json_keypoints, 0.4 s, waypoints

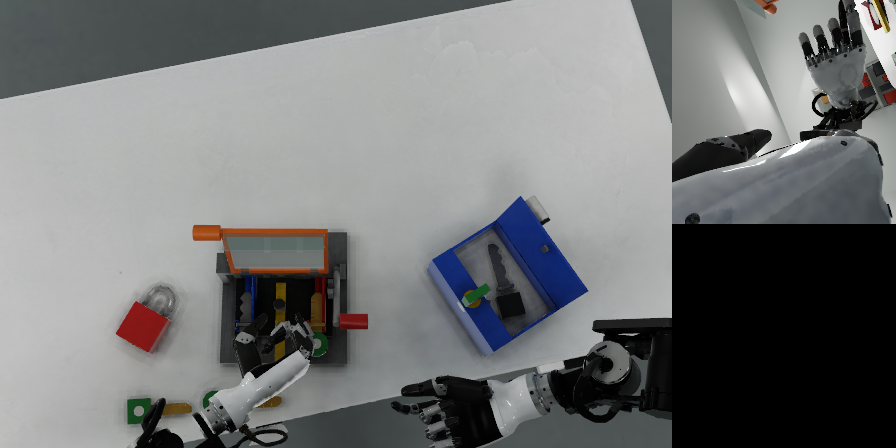R 206 -76 186, 44 86 24, -35 41 -84, 24, tips -19 117 200, -20 167 220, -32 110 174, -53 115 167, -72 125 156. L 355 54 87, 85 -19 -49, -24 -97 -4, 40, tips 30 110 190, 32 184 200, 39 126 148, 60 131 142, 81 134 135. Camera 170 16 1276, 25 -6 -97, -24 -97 0
{"right": {"points": [152.6, -179.8, 157.7, 213.7, -85.2, 204.8, 198.2, -67.1, 167.9], "thumb": [-19.1, 117.3, 200.2], "index": [-19.7, 167.2, 220.0], "middle": [-31.6, 109.6, 174.0], "ring": [-52.8, 115.0, 166.8], "little": [-72.0, 124.9, 156.4]}, "left": {"points": [253.4, 76.0, 146.7, 348.2, 24.8, 86.1, 362.4, 82.5, 88.7], "thumb": [29.5, 110.0, 189.7], "index": [32.2, 184.3, 200.0], "middle": [38.6, 125.9, 148.2], "ring": [60.3, 130.7, 141.9], "little": [81.5, 134.4, 135.2]}}

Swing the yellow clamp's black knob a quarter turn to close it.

{"right": {"points": [152.5, -179.8, 157.5, 214.3, -86.1, 206.5, 197.3, -66.1, 165.9], "thumb": [-19.2, 118.2, 199.8], "index": [-19.8, 166.5, 220.0]}, "left": {"points": [275.7, 70.7, 132.3, 369.9, 16.8, 71.6, 385.4, 79.7, 74.6], "thumb": [29.6, 110.2, 189.7], "index": [32.3, 183.9, 200.0]}}
